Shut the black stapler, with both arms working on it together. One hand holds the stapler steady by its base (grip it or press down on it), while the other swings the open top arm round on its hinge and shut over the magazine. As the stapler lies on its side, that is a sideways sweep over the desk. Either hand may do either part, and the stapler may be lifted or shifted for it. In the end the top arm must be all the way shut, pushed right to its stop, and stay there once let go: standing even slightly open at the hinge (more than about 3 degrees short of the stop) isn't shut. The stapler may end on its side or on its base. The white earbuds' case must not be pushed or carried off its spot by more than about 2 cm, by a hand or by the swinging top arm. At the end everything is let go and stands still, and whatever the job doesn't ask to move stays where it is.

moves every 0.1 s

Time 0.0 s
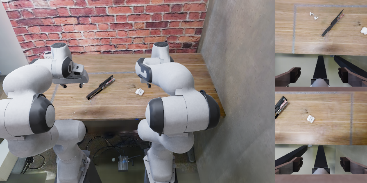C548 R529708451501600497600499505079e533619338 L404707448500600499600500505079e409619334

R490506509499503500460 L501506507501503500460
R480512518498505501460 L501513513502505499460
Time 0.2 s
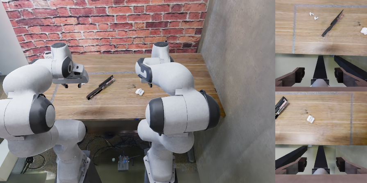C548 R528708451501600498600499504051e533619339 L404707448500600500600500504051e409619334

R470518527497508501472 L502519520503508499460
R472518525496507501494 L502519517502507499460
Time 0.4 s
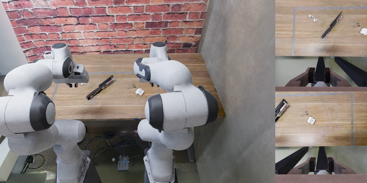C548 R525710454500600498600500501028e533617342 L404709451500600502600500502010e408618336

R469520528495507501510 L503522518502508498481
R467522530494508502500 L504523520502509498500
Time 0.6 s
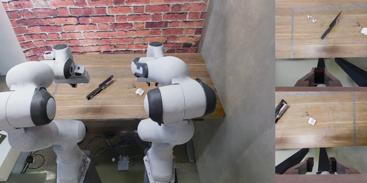C548 R522712457500600496600500498033e532616348 L404712453500600503600500499000e408617340

R463523534494509502500 L504524522503510498500
R469519528495508501500 L503519518502508498500
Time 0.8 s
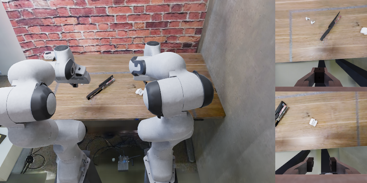C548 R517715461499600495600501495033e531614355 L405714456500600504600500495000e408616344

R468520529495508501500 L503520519502508498500
R467521530495509502500 L503520521502509497500
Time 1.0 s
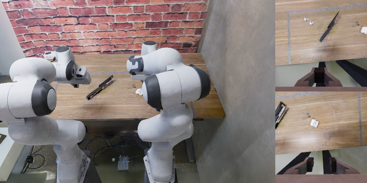C548 R514717464499600493600501492033e530613362 L405717458501600505600500492000e407615347

R463522533495510502500 L504522524503510497500
R469519528495508502500 L504518520502508497500
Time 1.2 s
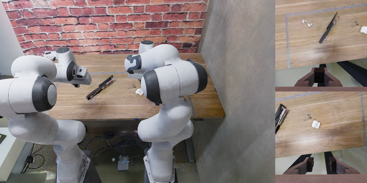C548 R509719468498600492599501488033e530613368 L405719460501600507599500487000e407614351

R468521529495508502500 L504520521502508497500
R466522530495508502500 L504520522502508497500
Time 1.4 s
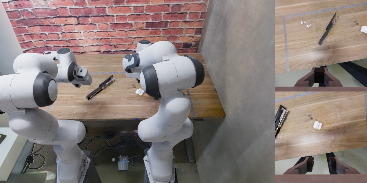C548 R506722472497599491599502485033e529613374 L405722463502600508599499484000e406613355

R463524533495509502500 L505522524503509497500
R469520527495508501500 L504519520502507497500
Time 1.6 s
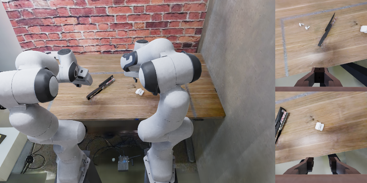C548 R502724475496599489598502481033e528613380 L406724466503600509598499481000e406613360

R467522529495508501500 L504520521502508497500
R466523531495509502500 L504521523502508497500
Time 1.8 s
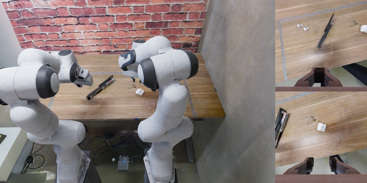C548 R498726479495599488598502478033e527614386 L406727468504599510597499477000e406613364

R462524534495510502500 L504523525503509497500
R469521527496508502500 L503519521502507497500
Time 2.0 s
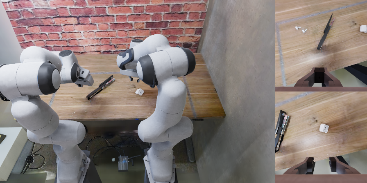C548 R494729483494599487597502474033e526616391 L406729471505599512596498474000e406613368

R468522529495508502500 L503521521502508498500
R466523530495509502500 L503521523503508498500
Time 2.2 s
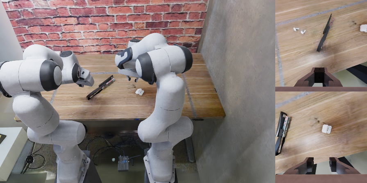C548 R490731486493599485596503472033e524618397 L407731473506599512596498471000e406613372

R462524533495510502500 L503523525503509498500
R468521527496508501500 L503520520502507498500
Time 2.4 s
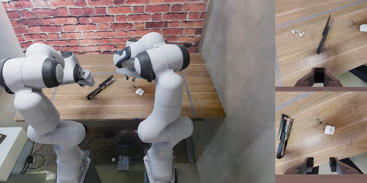C548 R486733490492598485595503468033e523620402 L407734476507599514594498467000e406614376

R467522528495508501500 L502521521502508498500
R466523529495509501500 L502522523503508498500
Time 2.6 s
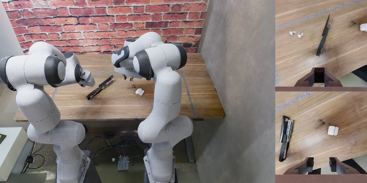C548 R482736493491598484594503465033e522622407 L408736478508599514593497464000e406614381

R463524533494510502500 L502524525504509498500
R469521526495508502500 L502520521503507499500
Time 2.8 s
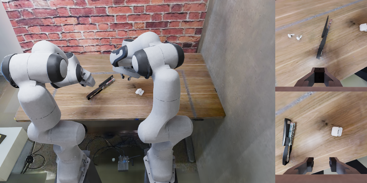C548 R478738498489598484592504461033e520625411 L408739481510598516592497461000e407615385

R468522527494508502500 L502522521503508499500
R466523528493509501500 L502522523503508499500
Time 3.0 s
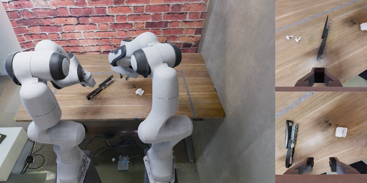C548 R474741501488598483591504458033e519628416 L408741484511598516591497458000e407616389

R463523531493510501500 L503524525504509499500
R468520525494508501500 L503520521503507499500
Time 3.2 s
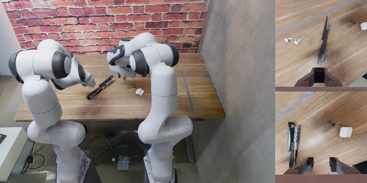C548 R470743505487597482589504454033e517631420 L408744486512598517589497454000e408618393

R467522526494508501500 L504522521503508499500
R467523528493508501500 L504523522503508499500
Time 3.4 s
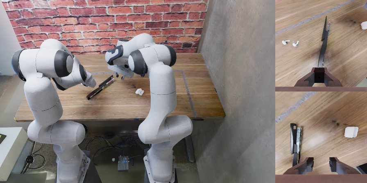C548 R466745508486597481587504452033e516635424 L409746489513597518587497451000e409619396

R464524532493509501500 L503524525504509499500
R470520526494508501500 L501521521503507499500
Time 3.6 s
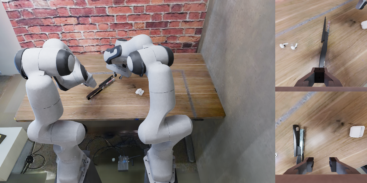C548 R462748512484597480586503449033e514639427 L409749492514597519585498448000e409621400

R468522528494508501500 L501522522503507499500
R467523529494509501500 L501523523504508499500
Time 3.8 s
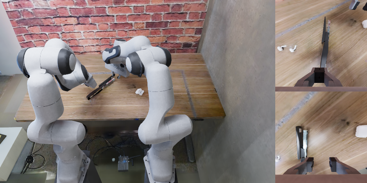C548 R458750515483596479584503446033e512644431 L409751494515597520584498445000e409622404

R465524531494509501500 L502523524504509499500
R470521527494508501500 L501521520504507499500
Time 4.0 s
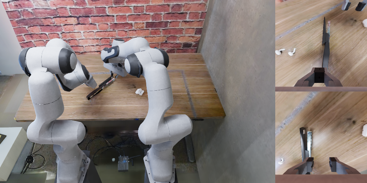C548 R454752519481596478582503443033e510648434 L410753497517596520581498442000e408624407

R473521525494507501500 L501520519503506499500
R476519522495506500500 L501518517503505499500
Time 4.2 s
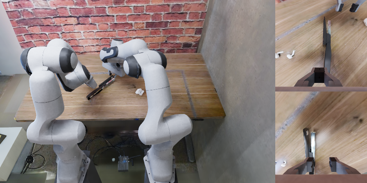C548 R451754522480595477580503440033e509653436 L410756499517596521580499440000e408626410

R478517520495506500500 L501515515503505499500
R480515518496505500500 L501514514503505499500
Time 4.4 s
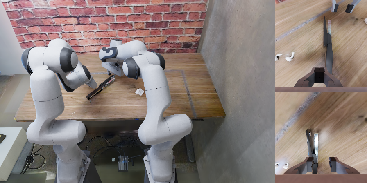C548 R448756524479595477579502439033e508657438 L410757501518596521578499438000e407628412

R482513515496505500500 L501512512503504499500
R485512513496504500500 L501511510502503499500
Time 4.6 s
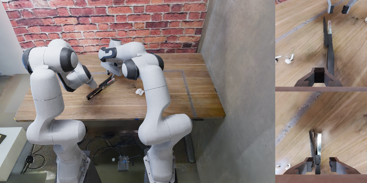C548 R446757526478595476578502437033e506660440 L410759502519596522577499437000e406629414

R487511511497504500500 L501510509502503499500
R488510510497503500500 L501509508502503500500
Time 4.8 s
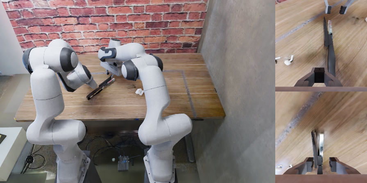C548 R445758527478595476577502436033e506663440 L410759503519596522577499436000e406629415

R489510509497503499500 L501508507502502500500
R489509508497503499500 L501508507502502500500
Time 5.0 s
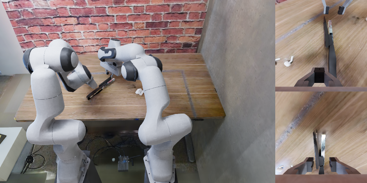C548 R444759528478594476577502436033e505665441 L410760504520596522576499435000e406630415

R490509506497503499500 L501507506
R492508504497502499500 L501506505
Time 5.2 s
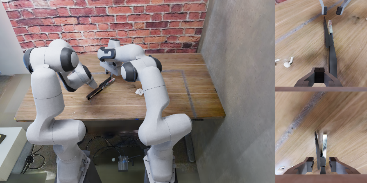C548 R443759529477594476576502435033e505666441 L410760504520596522576500435000e406630416

R494507502497502499500 L500505503
R496506502498502499500 L500505503
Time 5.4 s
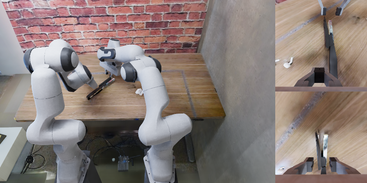C548 R443759530477594476576501435033e504667442 L410761504520596522576500435000e406631416

R497505501 L500504502
R497505501 L500504502
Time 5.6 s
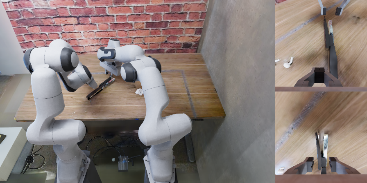C548 R443759530477594476576501435033e504667442 L410761504520595522576500435000e406631416

R496505500 L500504502
R496505500 L500504502
R496505500 L500504502
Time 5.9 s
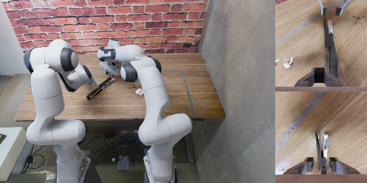C548 R443759530477594476576501435033e504667442 L410761505520595523576500434000e406631416

R496505500 L500504502
R497505500 L501503501
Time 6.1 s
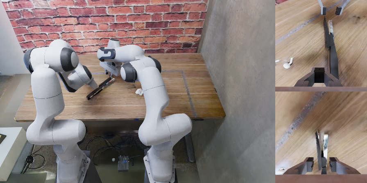C548 R442760530478594475576501435033e504668442 L410761505520595523575500434000e406631417

R497504500 L501502501
R498503501
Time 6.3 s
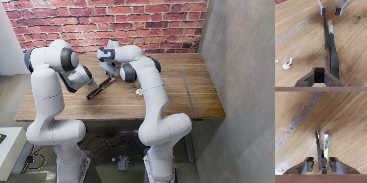C548 R442760530478594475575500434033e504668442 L410762505520595523575500434000e406632417

R499502501
hold
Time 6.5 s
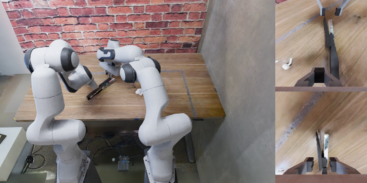C548 R442760530478594475575500434033e504669442 L410762505520595523575500434000e406632417

hold
hold
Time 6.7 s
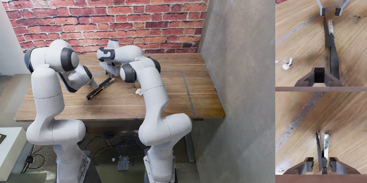C548 R442760530478594475575500434033e504669442 L410762505520595523575500434000e406632417

hold
R500506507499498500500 L499501502500498500500
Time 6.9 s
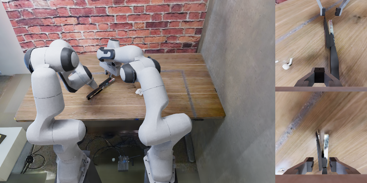C548 R442760530478594475575500434033e503669442 L410762505520595523575500434000e406632417

R500510515499496500500 L499503505500496500500
R500515514500496501500 L500512505500496500500
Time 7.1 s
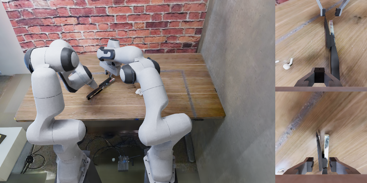C548 R442761531478594473575499434033e503672443 L410762506520595524576501435000e406632418

R500519512501496501500 L500520504500497500500
R501520508501496501500 L501524502
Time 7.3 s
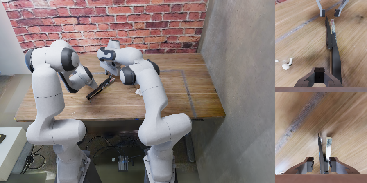C548 R442764532478594473575499434033e503676444 L410764506519595524577501436000e405633419

R501516505501496500500 L501522502
R501511504501496500500 L500519502
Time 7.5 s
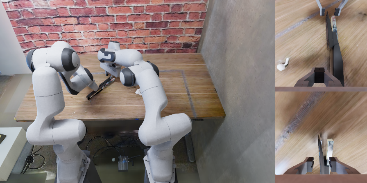C548 R442767533478594473576499435033e502678444 L410768506519595524577500437000e405635421

R501508504502496500500 L500515503
R501506503502496500500 L500512503
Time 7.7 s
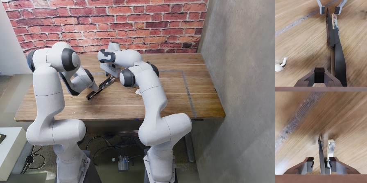C548 R441768533478594472576499435033e502680444 L410770506519595524577500437000e404637423

R502506503502496500500 L500511503
R502507503502497500500 L500511502
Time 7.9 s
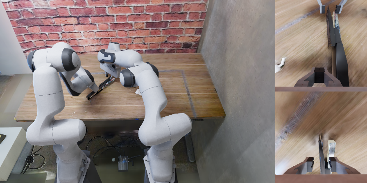C548 R441769533478593472576499435033e502680444 L410771506519595524577500437000e404638424

R503507503502497500500 L500511502
R503506503502497500500 L500509502
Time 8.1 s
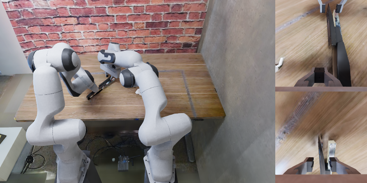C548 R442770532478593472576498435033e502681445 L410773506519595524577500437000e403639425

R502504504502497500500 L500506502
R502502504502497500500 L500503502
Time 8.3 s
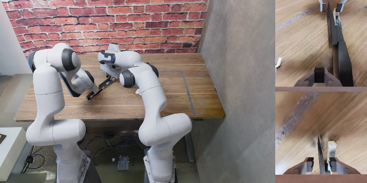C548 R442770533478593472576498435033e502681445 L410774506519595524577500437000e403639425

R502501504502497500500
R502501503502496500500
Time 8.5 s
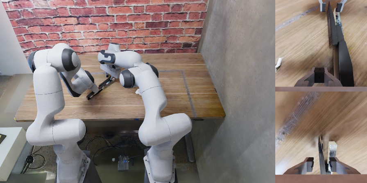C548 R441770533478593472576499435033e502682445 L410774506519595524577500437000e403639425

R502501503502496500500
R502501502502496500500
